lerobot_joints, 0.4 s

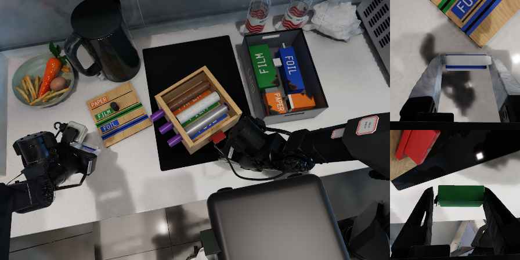R joints 45 102 -48 2 -8 72, 261 -84 77, 25 32 -92, -47 -78 -40, 42. L joints 1 103 -41 -22 -14 31, 389 293 56, 51 -24 -83, -54 -84 -9, 43. Camera 162 40 743, 29 -7 -96, -24 -97 0
{"right_j1.pos": 44.7, "right_j2.pos": 101.7, "right_j3.pos": -48.5, "right_j4.pos": 2.3, "right_j5.pos": -8.2, "right_j6.pos": 71.8, "right_grip.pos": 41, "left_j1.pos": 1.2, "left_j2.pos": 102.5, "left_j3.pos": -40.8, "left_j4.pos": -21.5, "left_j5.pos": -14.5, "left_j6.pos": 30.9, "left_grip.pos": 42}

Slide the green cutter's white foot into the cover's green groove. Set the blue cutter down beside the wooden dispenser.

{"right_j1.pos": 44.6, "right_j2.pos": 98.2, "right_j3.pos": -44.7, "right_j4.pos": -3.6, "right_j5.pos": -12.5, "right_j6.pos": 65.2, "right_grip.pos": 0, "left_j1.pos": -9.8, "left_j2.pos": 100.1, "left_j3.pos": -41.8, "left_j4.pos": -13.1, "left_j5.pos": -6.8, "left_j6.pos": 30.8, "left_grip.pos": 0}
